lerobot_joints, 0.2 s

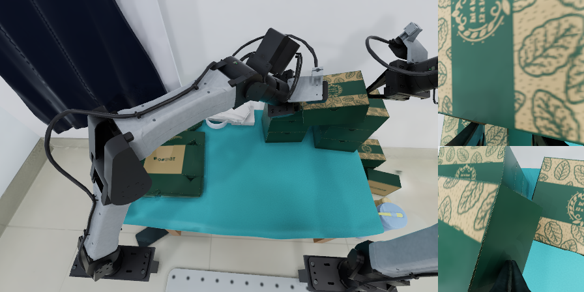R joints -15 94 104 -77 -28 -15, 366 -324 284, 46 37 -81, 19 -93 -31, 0. L joints -49 126 124 -35 11 47, 377 -171 241, 37 -71 -60, -86 -3 -50, 36. Camera -22 6 623, 55 5 -83, 5 -100 -3
{"right_j1.pos": -14.5, "right_j2.pos": 93.6, "right_j3.pos": 103.9, "right_j4.pos": -76.6, "right_j5.pos": -28.2, "right_j6.pos": -15.3, "right_grip.pos": 0, "left_j1.pos": -48.7, "left_j2.pos": 125.8, "left_j3.pos": 123.6, "left_j4.pos": -35.3, "left_j5.pos": 11.0, "left_j6.pos": 47.2, "left_grip.pos": 37}

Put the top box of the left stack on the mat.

{"right_j1.pos": -21.1, "right_j2.pos": 88.3, "right_j3.pos": 97.1, "right_j4.pos": -79.9, "right_j5.pos": -32.4, "right_j6.pos": -23.3, "right_grip.pos": 0, "left_j1.pos": -54.4, "left_j2.pos": 121.4, "left_j3.pos": 121.2, "left_j4.pos": -34.9, "left_j5.pos": 8.8, "left_j6.pos": 44.7, "left_grip.pos": 36}
